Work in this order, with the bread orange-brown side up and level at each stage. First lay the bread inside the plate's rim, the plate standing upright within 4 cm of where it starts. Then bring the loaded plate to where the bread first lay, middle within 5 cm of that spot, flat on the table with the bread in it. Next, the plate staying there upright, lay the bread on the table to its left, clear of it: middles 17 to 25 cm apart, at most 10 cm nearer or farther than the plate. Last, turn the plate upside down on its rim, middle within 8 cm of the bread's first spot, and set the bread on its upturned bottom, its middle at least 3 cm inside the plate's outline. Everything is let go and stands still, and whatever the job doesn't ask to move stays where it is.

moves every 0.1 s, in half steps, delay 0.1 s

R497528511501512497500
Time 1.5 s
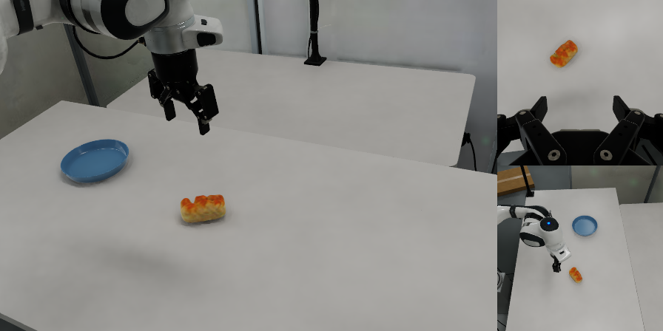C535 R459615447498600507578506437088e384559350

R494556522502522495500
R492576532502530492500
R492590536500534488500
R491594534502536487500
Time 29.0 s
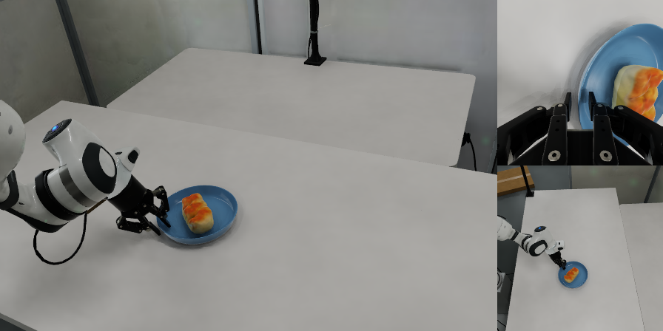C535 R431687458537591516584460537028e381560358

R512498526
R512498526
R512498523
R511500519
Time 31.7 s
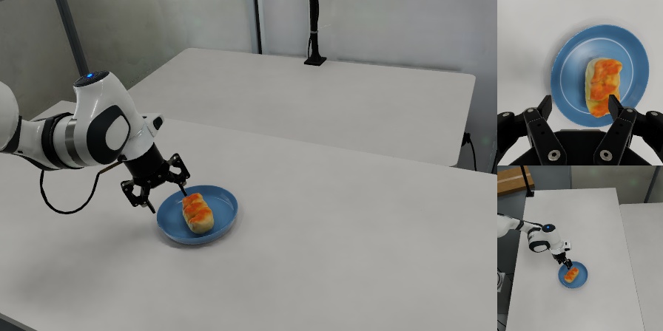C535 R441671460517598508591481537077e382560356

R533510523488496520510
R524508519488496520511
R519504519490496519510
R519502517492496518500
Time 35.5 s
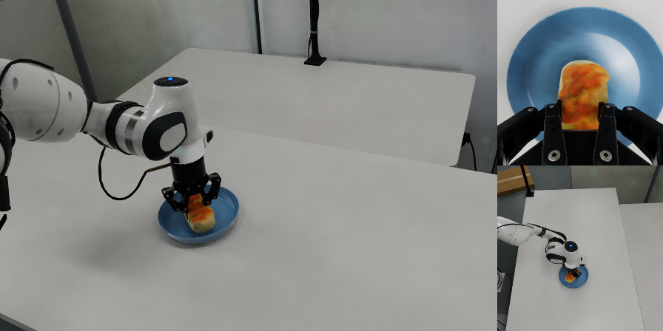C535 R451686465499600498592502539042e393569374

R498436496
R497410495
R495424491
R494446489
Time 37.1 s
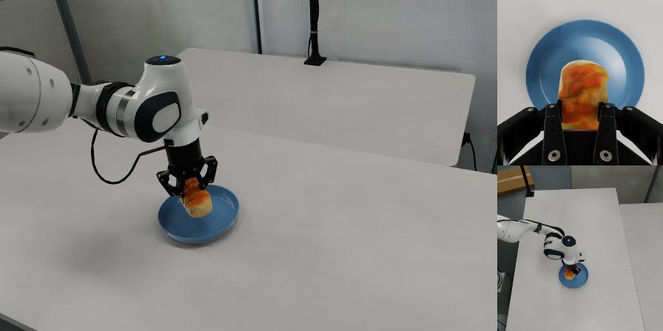C535 R450674465500600500592500539042e390566369

hold
hold
hold
hold
hold
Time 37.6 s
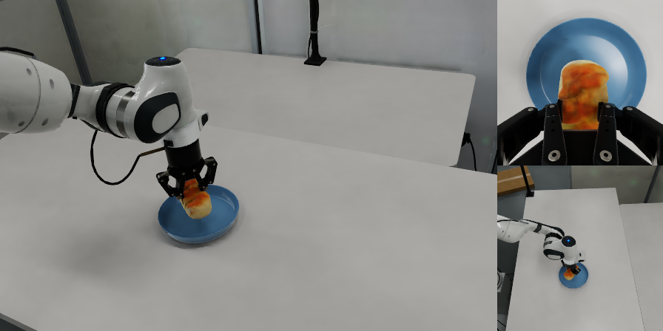C535 R450674464500600500592501539042e390566369

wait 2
R477500520
R451500536
R430500552
R442498543
R442498548
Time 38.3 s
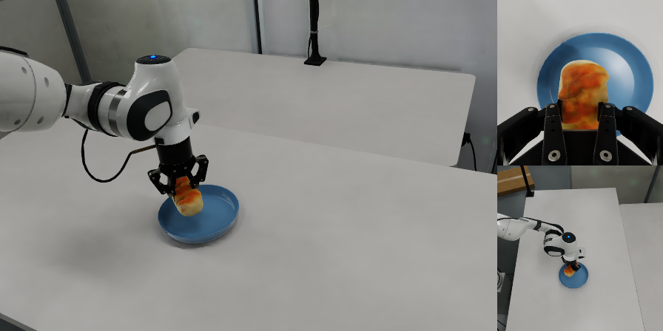C535 R442674469499600500592501539042e389566370

R443498549
R436496558
R452498549
R450498555
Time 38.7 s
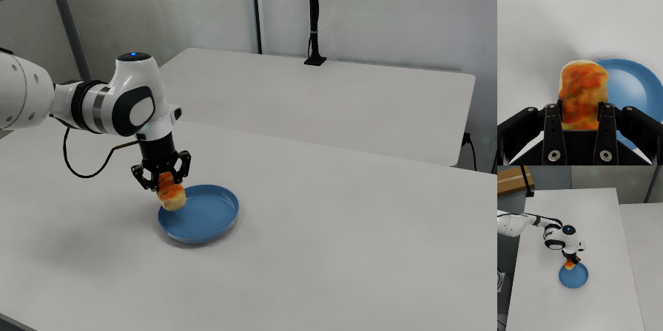C535 R432673474500600500592500539042e386566371

R447502558499498498490
R438502566
R453506555
R450508559
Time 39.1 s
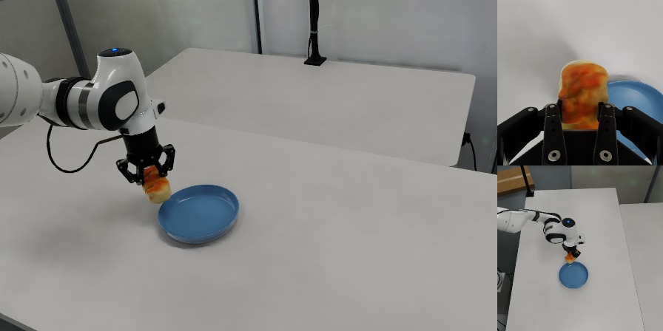C535 R422672480501600501592499540042e384567372

R447508561
R437508568
R451508556
R454524554
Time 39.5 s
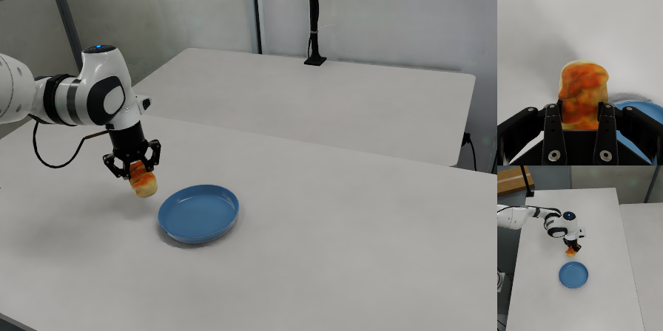C535 R412672487501600501592499540042e382569376

R462536551
R463544550
R476538543
R488540536
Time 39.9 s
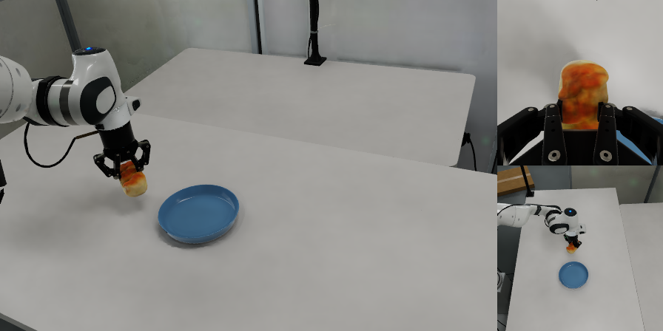C535 R406676491501600500592499540042e382570379

R498540530
R504542528
R504540528
R504536528
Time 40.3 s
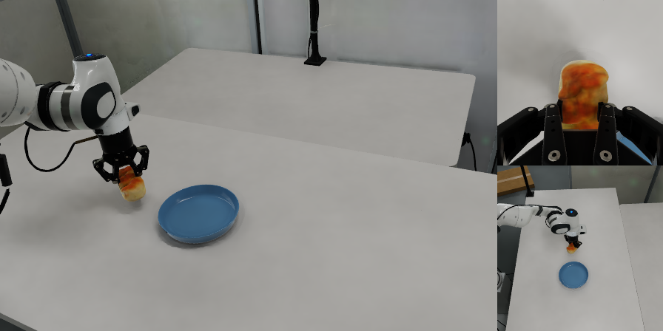C535 R405681491500600499592500540042e382572382

R505532527
R505530527
R504532525
R504532525
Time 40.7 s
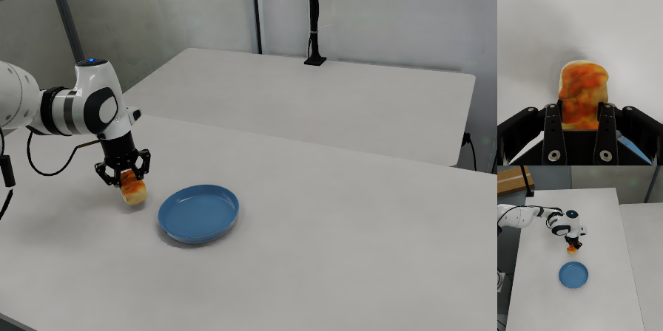C535 R406683491500600499592500540042e382573383

R504530523
R504524523503498501540
R503520521503498501540
R503516521503498501540
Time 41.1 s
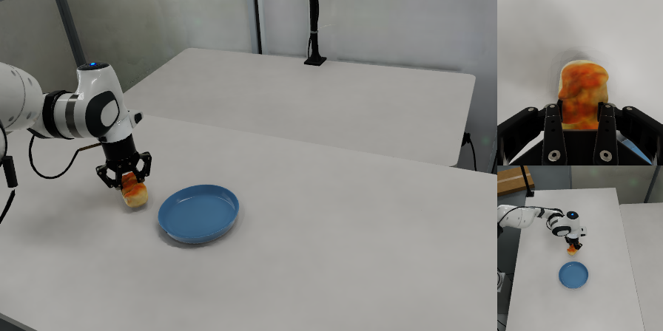C535 R406685492500600498592500540051e382574384

R504514523503498501537
R504514523503498501524
R503514521503498501512
R504512520
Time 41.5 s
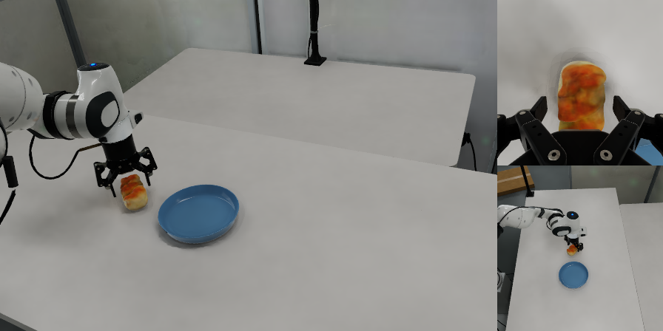C535 R406685492500600499592500540088e382574384

R502510517
R502506512
R501502506
hold
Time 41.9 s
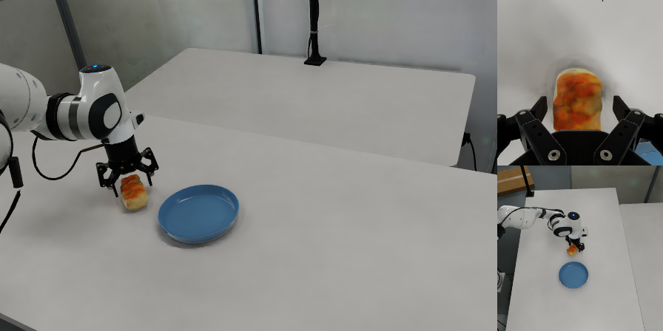C535 R406687495500600499592500540088e383576386

R501496497
R500496496
R500498496
R497498495
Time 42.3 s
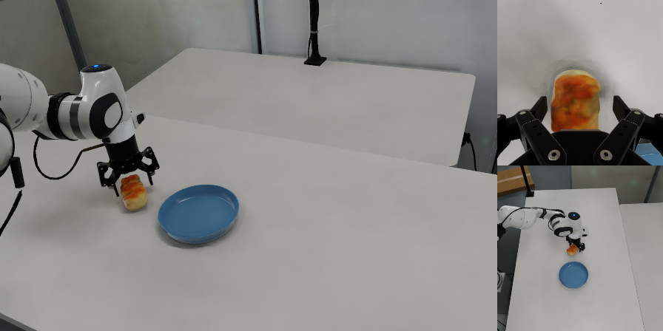C535 R406687495500600500591500541088e383576386

R497498495
R497498495
R497498495
R497498495
R497498495
R497498495
R497498495
R497498495
R499498494
R499498494
R499498494
R501450493
R502402492
R513400466502500492489
R526416443506500485489
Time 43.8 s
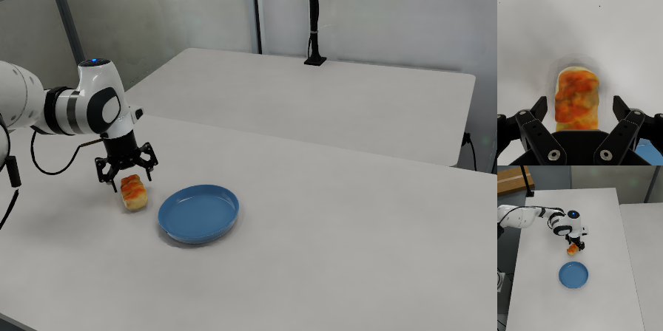C535 R406678494500600501592499540087e382573382

R536446419507500480490
R531476428504500482500
R535494426507502480488
R538502424509502479488
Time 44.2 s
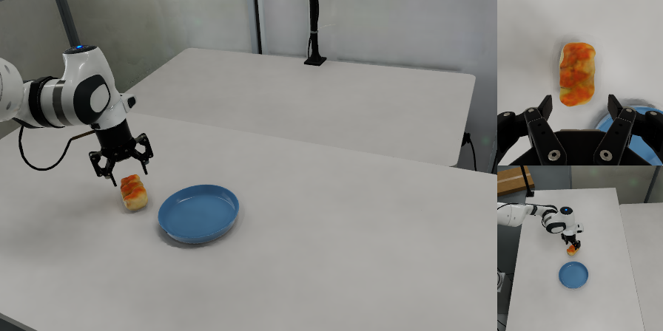C535 R410671484507600503591493542076e380566372

R545504416512504475489
R537502430511504478500
R535496426511502478488
R537494425513502477488
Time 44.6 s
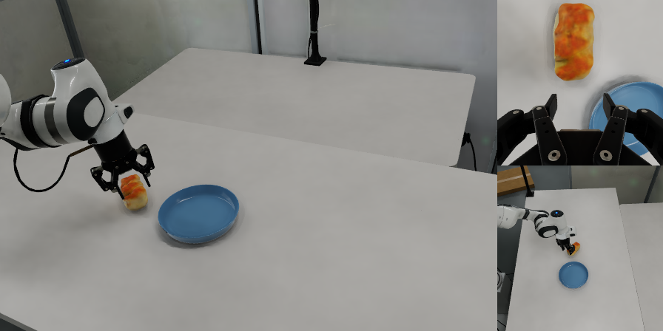C535 R415672473516599506590483541064e379561362

R540494423514502476489
R536494432514502479500
R533504448513502482481
R530510463513502482481
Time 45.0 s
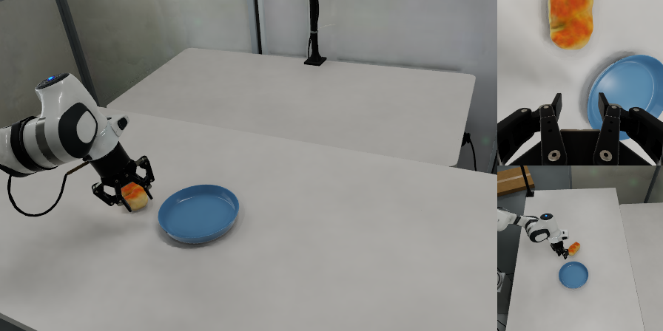C535 R420673462526596509587473540051e377558353

R530516477514502483483
R529516486513502486500
R526512493511502487500
R523508496509502488500
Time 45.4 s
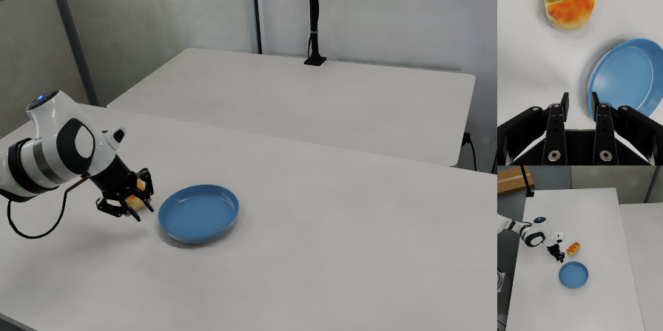C535 R423676457532594513585465539034e377558350

R522504499509502491500
R522502502509502491500
R524502503509502491500
R523500504509500491500
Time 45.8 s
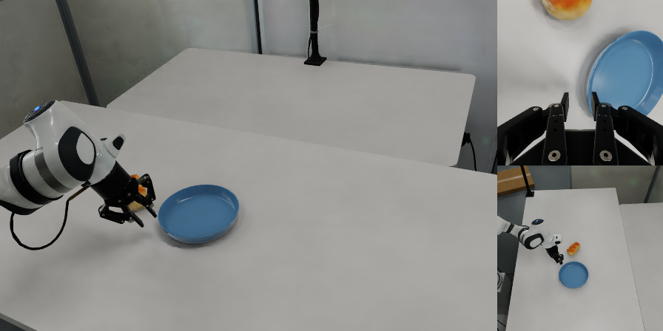C535 R424678456536592514584462538034e377558349

R517498507508500493500
R514496508507500496500
R513492511507502496500
R514490513507502496500
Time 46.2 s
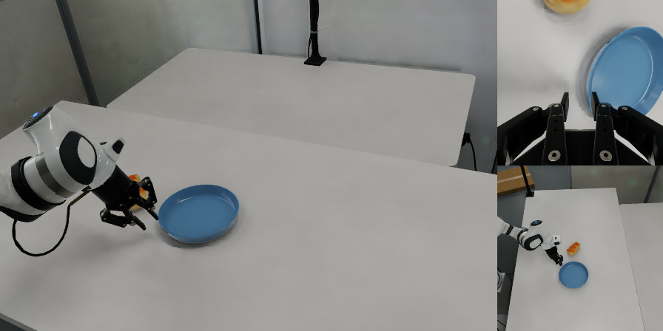C535 R425679455537592514583460538034e377557349

R514490513507502496500
R514492513505500497500
R510494510
R507496510
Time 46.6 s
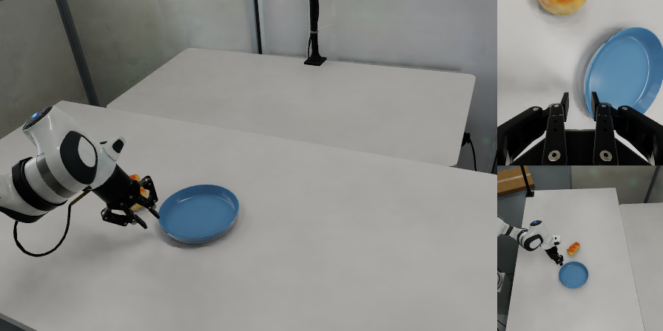C535 R426678455538591516583459537034e377557349

R504496507
R501498506
R501498506
R500498504
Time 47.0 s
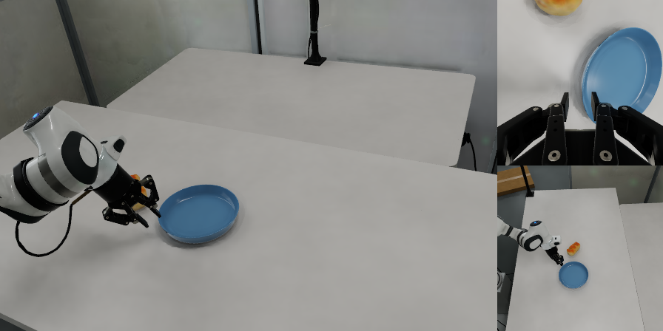C535 R427678456538591517583458537034e377557349

R500500504
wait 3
R507522505
R516542509
R520552512500502500495
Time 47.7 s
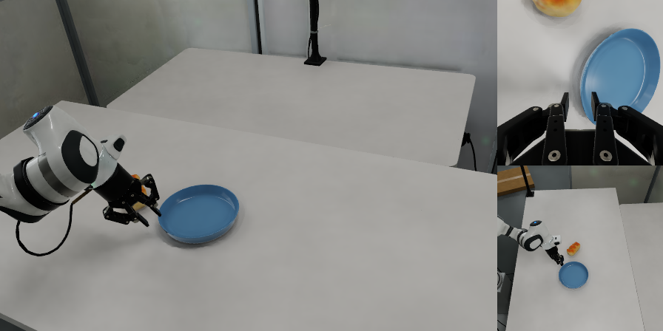C535 R428679456539591517583458537034e378558351

R522558515501502502495
R520550516501502502494
R518542515
R514528513501500502490
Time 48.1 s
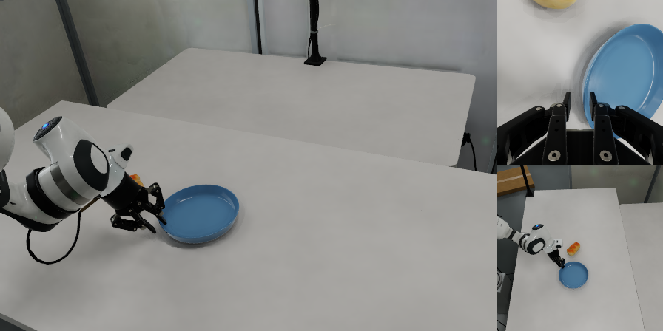C535 R429685457539591516583458537028e380559355

R510518510501500502492
R509512509501500502485
R508508507501500502492
R507506505501500502485
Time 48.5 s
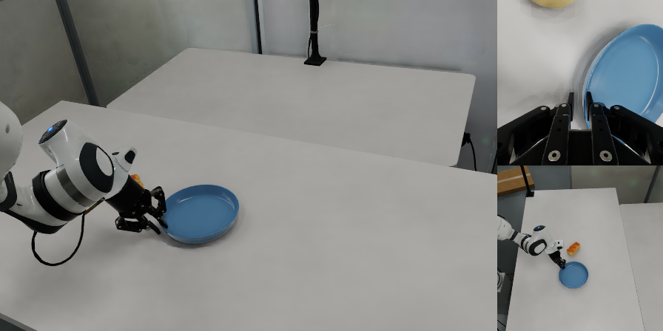C535 R430687458538591516583458537011e381560358

R506506503501500502493
R505506502501500502489
R503506501
R502496499
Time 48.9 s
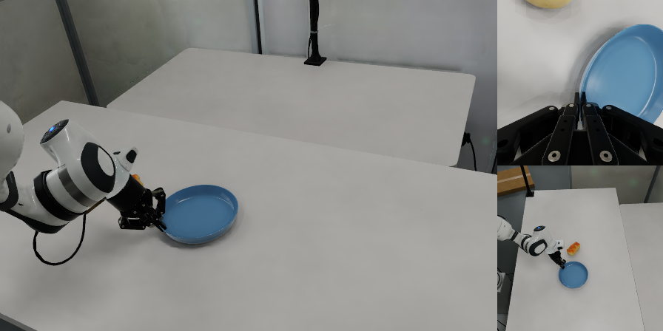C535 R431687458538591517583458536004e381560358

R500488500
R497472499
R496454500
R495456498
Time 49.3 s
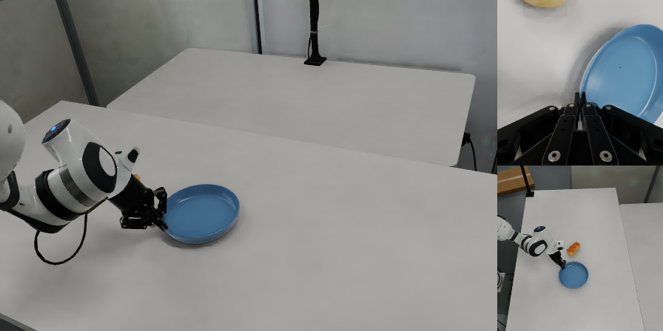C535 R431686459538591517584458536004e381560357

R494462494
R495472487
R494478485
R495482482
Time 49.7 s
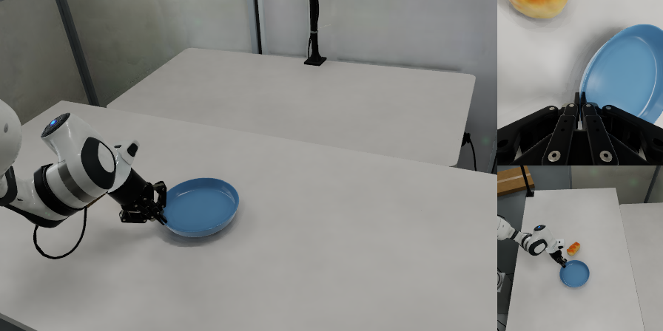C535 R431684460537591519583458536004e380560356

R493482483
R495482487
R496486489
R497494490
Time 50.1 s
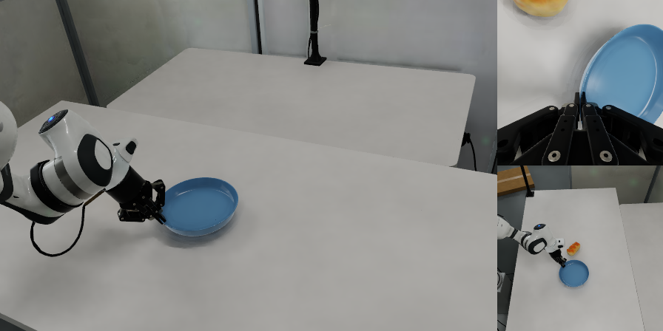C535 R431681459538591517583458537004e380559355

R498502492
R497506495
R498506496
hold
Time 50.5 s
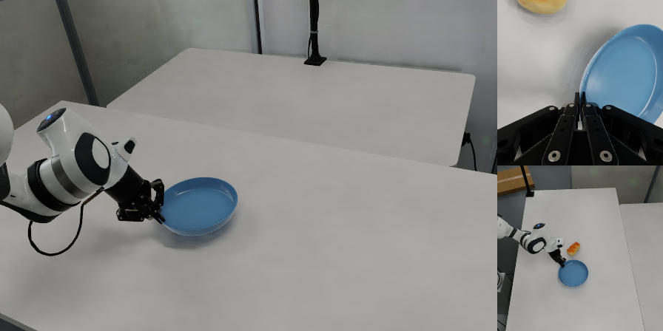C535 R431681458538591516583459537004e379559354

hold
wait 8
R504478507503504514497
R508458511507510530497
R515438515509512541497
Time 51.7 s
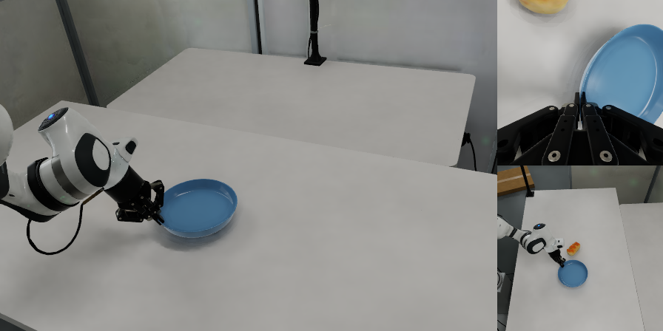C535 R430680458532593517587465534004e379558353

R522426515508514544497
R521426514506514545497
R517428514505514547497
R513432516504514548497
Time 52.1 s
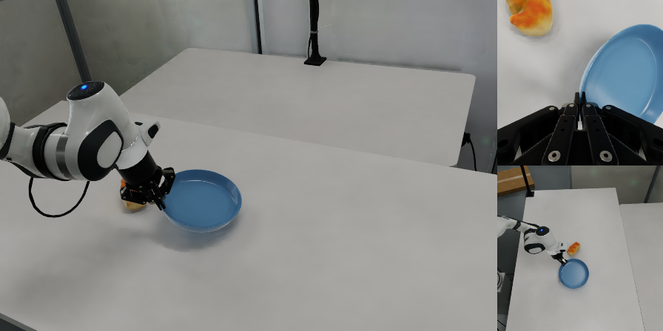C535 R433669460510597522596485524004e379558349

R513436516503512551497
R512440518503512551497
R513444520503512551497
R515450524503512551497
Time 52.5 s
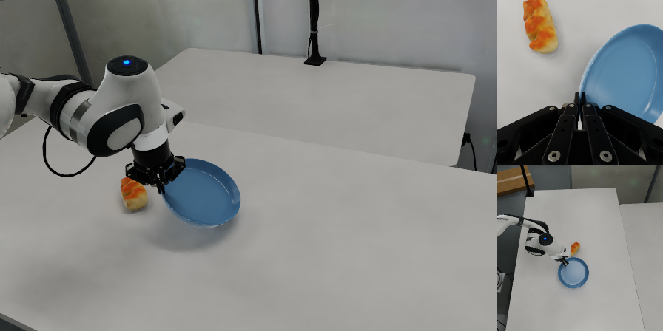C535 R435658461487595527598509515004e381558349

R517456527503512551497
R518462529504512553497
R519466531504512553497
R521470530504512553497
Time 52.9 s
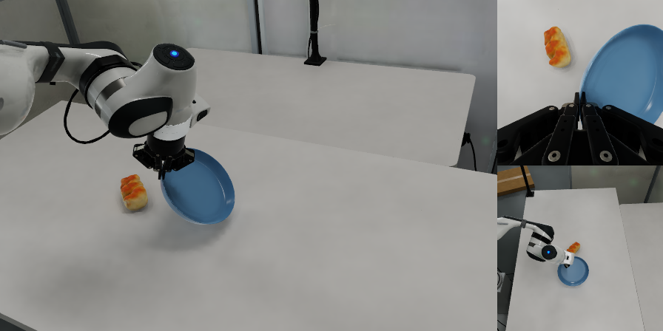C535 R436650462465587534593535508004e385559352

R521472530504512553497
R521474530502510554497
R520474528502510554497
R520476528502510554497
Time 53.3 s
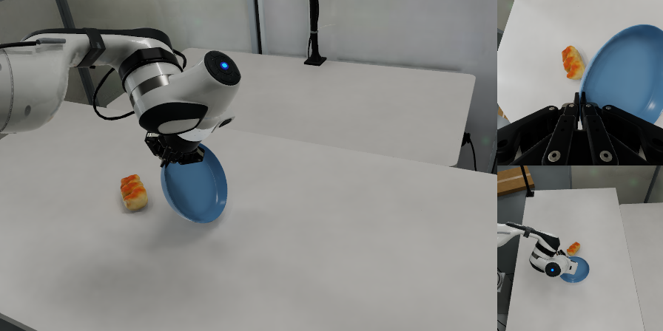C535 R439643465444571543579561503004e392562358

R519478526501510552497
R519482526502512554497
R516484525500512555497
R515490524500512555497
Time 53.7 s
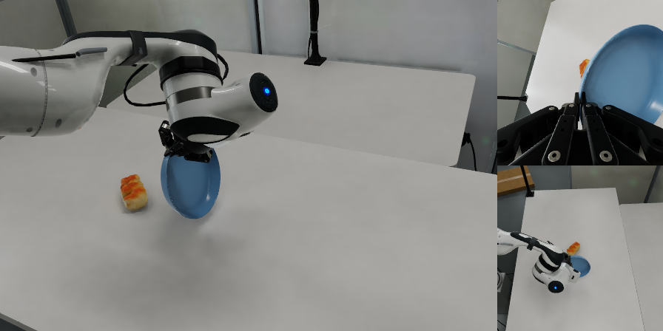C535 R442639467433555550564577502004e398566362

R515496524500512555497
R514504522499510557497
R514510522499510557497
R514520522499510557497
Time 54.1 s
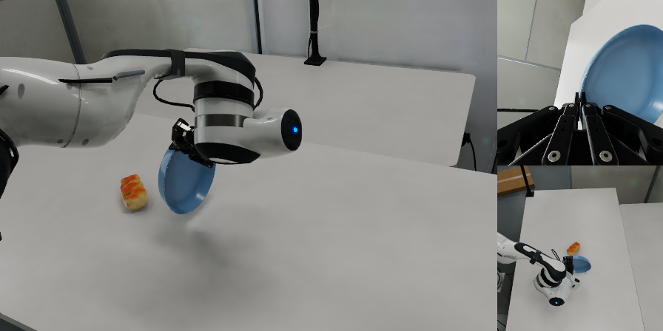C535 R445637470426533559542591502004e405570365

R512526523501508556497
R509532520502506554497
R505534518502504549497
R501532515501502543497
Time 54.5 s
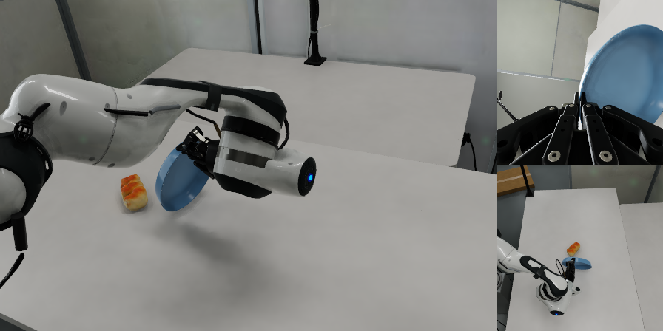C535 R448641472426512566519598503004e411575368

R497522511498500533497
R494518510497498529497
R493514508496498527497
R492516507498498526497
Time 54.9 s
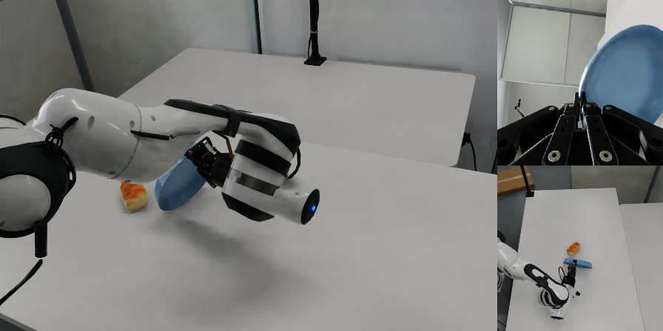C535 R449644473427502569508600505004e415579370

R492520507499498528497
R490520503498496526497
R489516501497494520497
R487510500495494516497
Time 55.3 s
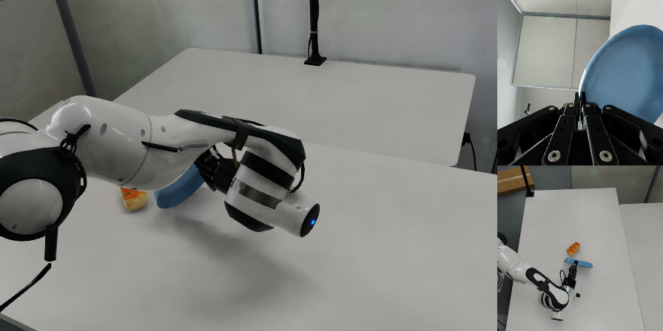C535 R450646474429496570500600506004e417581371

R487506500495494512497
R484504500495492512497
R484504500494492510497
R487506500496494509497
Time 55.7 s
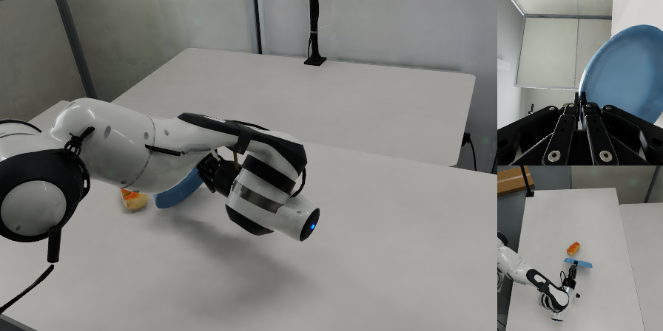C535 R449646474428494569496600505004e418582372

R491506500498496505497
R496506500
hold
hold
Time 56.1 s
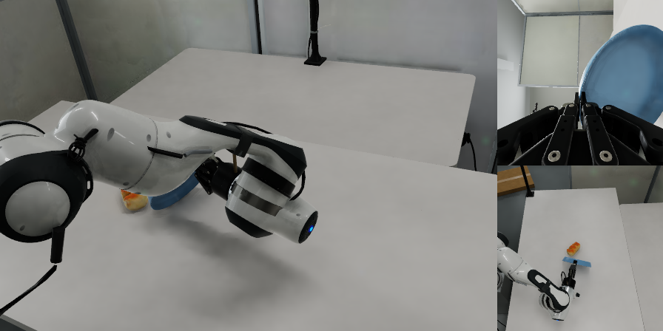C535 R448646474427492568494600505004e418583372

hold
hold
hold
hold
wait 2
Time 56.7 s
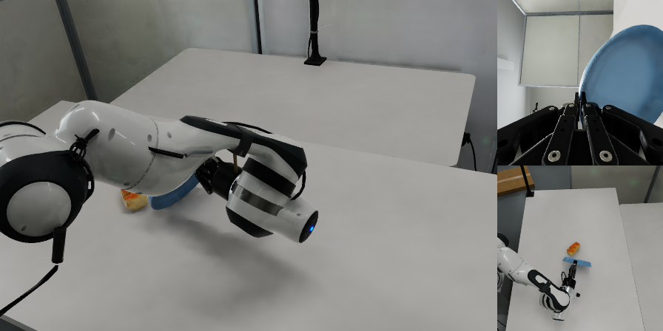C535 R449646474427492568494600505004e418583372

hold
R510510493493500492514
R519518485489500488512
R530526475482498480527
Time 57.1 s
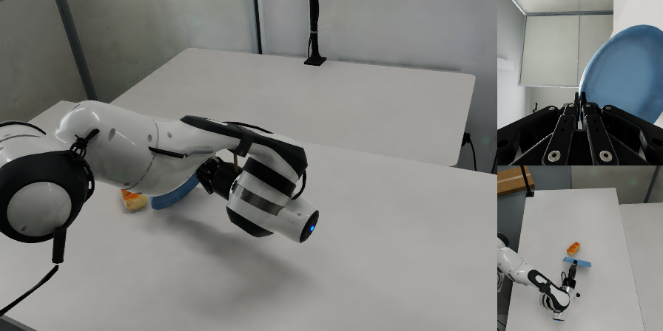C535 R449647473427494568495600504016e418583372

R534530470475500475515
R534538470469500469529
R532542471467502465517
R527546474466502462526
